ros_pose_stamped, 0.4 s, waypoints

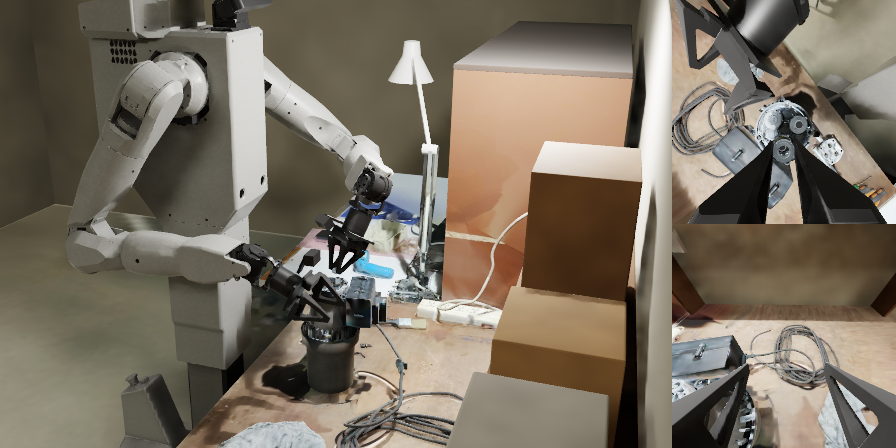R 439 -253 264, 92 -1 -39, -1 -100 1, 89. L 403 -119 305, -30 -40 -86, -81 59 0, 25. Camera 950 -1664 1012, -31 89 -34, 94 33 0
right_pose: {position: {x: 0.4393, y: -0.2526, z: 0.2640}, orientation: {x: 0.835, y: 0.000, z: 0.551, w: 0.006}}
right_gripper: {position: 0.0890}
left_pose: {position: {x: 0.4030, y: -0.1186, z: 0.3050}, orientation: {x: 0.438, y: -0.861, z: 0.116, w: 0.233}}
left_gripper: {position: 0.0245}

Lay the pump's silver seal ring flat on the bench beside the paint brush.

left_pose: {position: {x: 0.4478, y: -0.0246, z: 0.3045}, orientation: {x: 0.558, y: -0.788, z: 0.151, w: 0.211}}
left_gripper: {position: 0.0195}
